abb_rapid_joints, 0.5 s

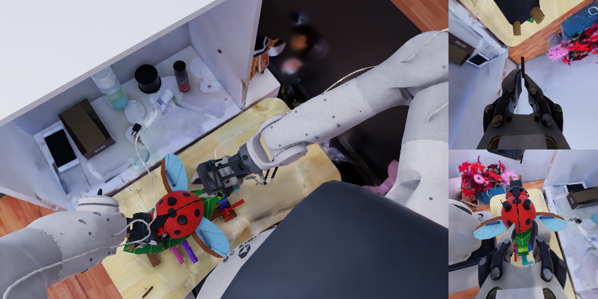R joints 8 -40 -50 -119 -23 -5 -5, 312 -12 248, 15 85 -50, 98 -17 0, 27. L joints -38 -83 74 -117 31 -18 -24, 357 257 245, 17 27 -95, -85 53 0, 3. Camera 131 39 1150, 25 -17 -95, -57 -82 0
T_ROB_R: MoveAbsJ [7.6,-39.6,-50.0,-119.1,-22.7,-4.8,-5.3], vmax, fine, tool0;
T_ROB_R: g_MoveTo 27.4;
T_ROB_L: MoveAbsJ [-38.0,-82.7,74.4,-117.3,30.8,-18.5,-23.8], vmax, fine, tool0;
T_ROB_L: g_MoveTo 3.1;

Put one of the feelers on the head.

T_ROB_R: g_MoveTo 27.6;
T_ROB_L: MoveAbsJ [-35.7,-85.1,72.1,-117.1,26.8,-15.9,-27.7], vmax, fine, tool0;
T_ROB_L: g_MoveTo 0.0;
